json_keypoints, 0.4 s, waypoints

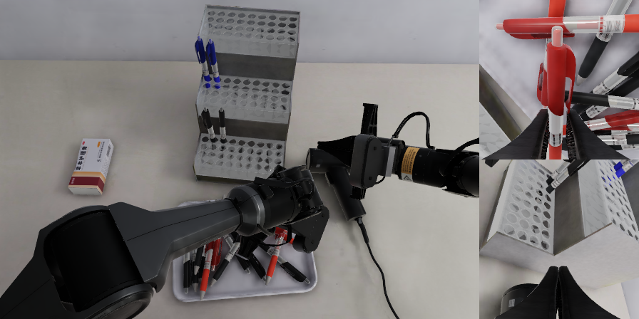R 408 -126 131, 43 80 -42, 77 -8 64, 0. L 289 4 69, 24 23 -94, -91 39 -14, 13. Camera 12 5 718, 52 4 -85, 4 -100 -2
{"right": {"points": [355.8, -221.3, 182.2, 399.9, -125.0, 124.8, 415.3, -126.5, 137.6]}, "left": {"points": [260.4, -24.4, 182.4, 274.2, 10.1, 67.1, 304.4, -2.7, 71.7]}}

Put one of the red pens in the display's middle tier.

{"right": {"points": [355.4, -220.9, 181.8, 399.9, -125.0, 124.3, 415.3, -126.6, 137.0]}, "left": {"points": [259.4, -24.5, 190.8, 277.9, 6.9, 76.0, 296.2, -0.7, 78.6]}}
